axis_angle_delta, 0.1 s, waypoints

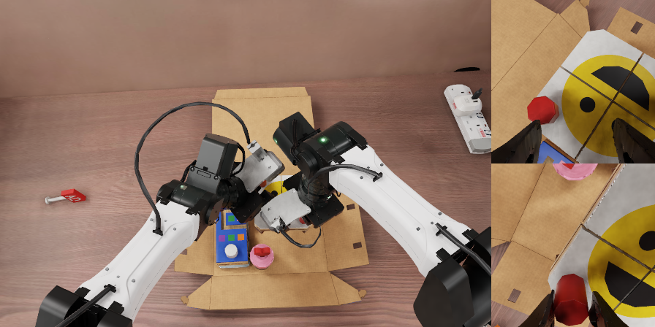R 306 -67 153, 0 3 -100, 87 48 1, 21. L 358 18 163, 37 -57 -73, -84 -55 0, 51. Camera 10 55 898, 49 -1 -87, -4 -100 -1

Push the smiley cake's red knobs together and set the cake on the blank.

right position: -1.2 -3.0 0.2; rotation: -0.83 0.18 0.54 3.2; gripper: 0.0
left position: 0.7 3.2 3.0; rotation: -0.34 -0.54 0.77 2.0; gripper: 5.0
